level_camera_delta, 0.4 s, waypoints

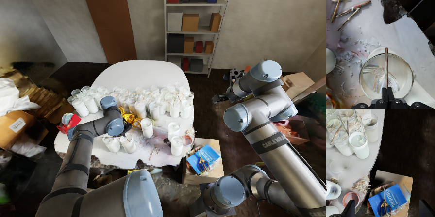R 313 506 509, -4 89 45, 100 0 9, 88. L -279 749 456, 0 100 0, -68 0 -73, 4. Camera 925, -2 73 68, 100 2 0

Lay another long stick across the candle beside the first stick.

L500503500500501500496
